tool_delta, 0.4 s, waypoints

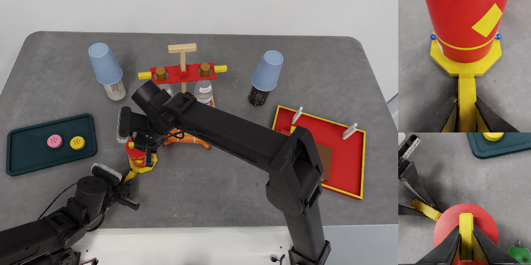R -151 631 288, -56 83 -2, -6 -2 100, 12. L -189 734 217, 34 67 66, 89 0 -46, 16. Camera 747, 3 89 46, 100 -3 0

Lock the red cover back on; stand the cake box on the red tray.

R496500504501499502488 L500501500499500501484
